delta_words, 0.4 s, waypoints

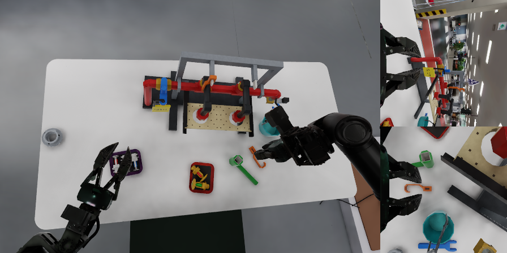R 389 788 131, -6 99 11, 84 0 54, 30. L -85 668 108, 37 11 92, 93 0 -37, 29. Camera 850, 16 95 25, 99 -16 0

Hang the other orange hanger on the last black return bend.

R left 6 down 46 away 8 cw 1 open 1 L near 1 tipaway 0 open 1
